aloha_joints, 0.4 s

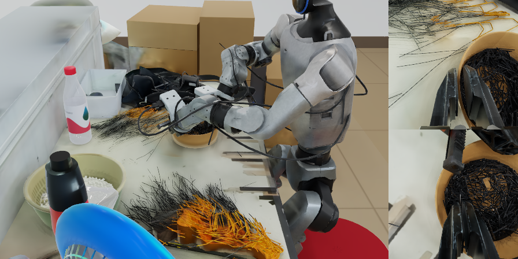R joints -21 -47 26 -33 86 64 -41, 236 -100 47, 47 28 -84, 50 -86 0, 1. L joints -57 9 -45 31 -30 39 -26, 334 -114 40, 24 -75 -62, -90 -41 15, 6. Camera 367 914 612, -8 -87 -49, -100 9 0
[-1.002, 0.157, -0.783, 0.542, -0.523, 0.686, -0.461, 0.07, -0.369, -0.827, 0.451, -0.581, 1.496, 1.110, -0.721, 0.01]

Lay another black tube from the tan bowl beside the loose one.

[-1.001, 0.160, -0.780, 0.541, -0.523, 0.686, -0.455, 0.05, -0.391, -0.821, 0.441, -0.581, 1.511, 1.099, -0.735, 0.00]
